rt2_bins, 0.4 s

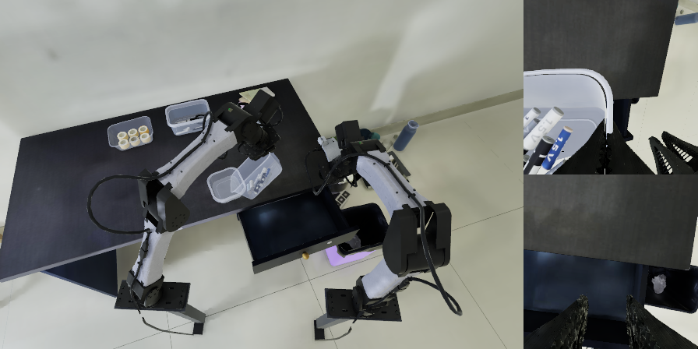R 367 -210 136, 32 22 -92, 44 -90 -6, 31. L 401 -28 214, 34 -33 -88, 40 -80 45, 1. Camera -122 -30 900, 53 3 -85, 4 -100 -1

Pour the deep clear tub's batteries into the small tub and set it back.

0 128 128 128 128 128 128 168 136 139 127 102 143 135 255
